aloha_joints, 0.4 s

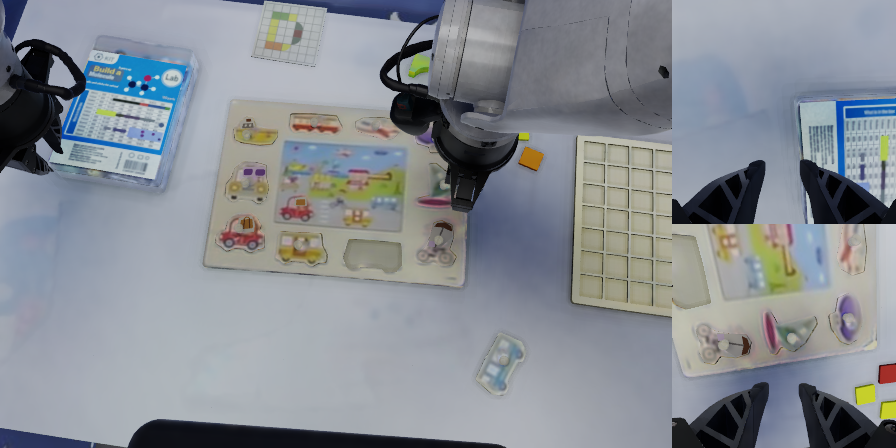R joints 40 -81 -66 -104 94 31 18, 394 -127 111, 8 -6 -100, 99 -15 8, 24. L joints -46 -60 92 -99 129 3 37, 379 333 104, 0 0 -100, 98 -18 0, 24. Camera 81 -4 794, 33 2 -94, 7 -100 0
[-0.799, -1.047, 1.607, -1.720, 2.250, 0.058, 0.642, 0.29, 0.698, -1.411, -1.161, -1.821, 1.635, 0.545, 0.317, 0.29]

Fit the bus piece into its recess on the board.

[-0.799, -1.047, 1.607, -1.720, 2.250, 0.058, 0.642, 0.29, 0.855, -1.410, -1.231, -2.058, 1.633, 0.472, 0.262, 0.29]
